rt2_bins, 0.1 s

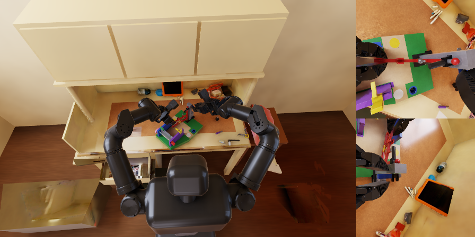R 628 -109 188, 53 50 -69, 69 -73 1, 23. L 563 47 111, 24 -38 -89, -85 -53 0, 7. Camera -165 36 1249, 55 -2 -83, -5 -100 -1

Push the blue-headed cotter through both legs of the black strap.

0 124 125 132 128 128 128 192 128 128 128 128 128 128 255
